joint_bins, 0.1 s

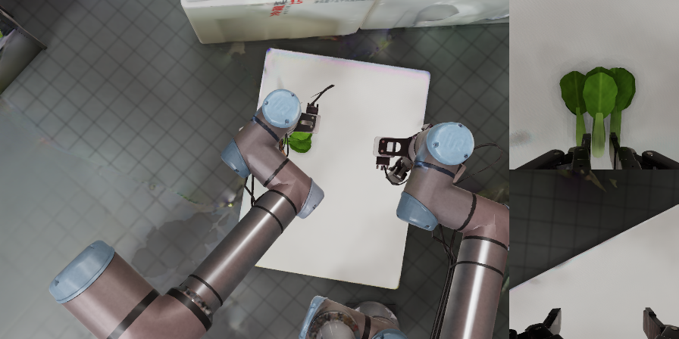R joints 69 -93 112 -109 -90 -74, 467 -317 196, 0 0 -100, -81 59 0, 87. L joints 48 -68 96 -118 -91 -123, 539 -21 107, -1 0 -100, -99 13 1, 22. Camera 381 -3 1340, 4 4 -100, 2 -100 -4

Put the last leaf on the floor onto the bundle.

128 128 128 128 128 128 255 128 127 126 131 128 128 180
